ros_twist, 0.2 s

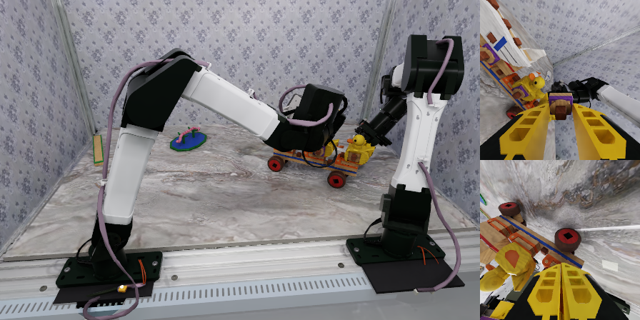R 297 -327 90, -9 63 -77, -40 -73 -55, 0. L 231 -202 221, 84 -51 -18, -8 -44 89, 30. Camera -441 78 510, 86 -8 -50, -9 -100 0

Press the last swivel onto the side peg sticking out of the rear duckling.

right_twist: {linear: {x: 0.000, y: 0.000, z: 0.000}, angular: {x: 0.00, y: 0.00, z: 0.00}}
right_gripper: {position: 0.000}
left_twist: {linear: {x: -0.150, y: -0.146, z: -0.171}, angular: {x: -0.96, y: 0.19, z: -0.06}}
left_gripper: {position: 0.000}
